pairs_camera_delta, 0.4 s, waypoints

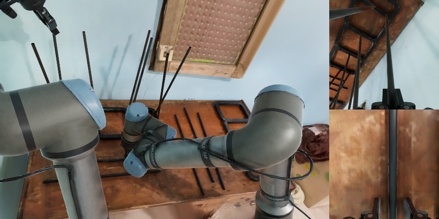R -163 216 1046, -20 69 69, 17 72 -67, 35. L -394 -283 851, 12 46 88, -68 -61 41, 10. Camera 920, 20 -69 -69

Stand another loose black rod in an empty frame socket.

R: position x=+2 y=+1 z=+2 rotation rx=-0.1 ry=+0.1 rz=-0.1 grip=-1 | L: position x=-2 y=+1 z=+1 rotation rx=-0.2 ry=-0.5 rz=-0.2 grip=-10
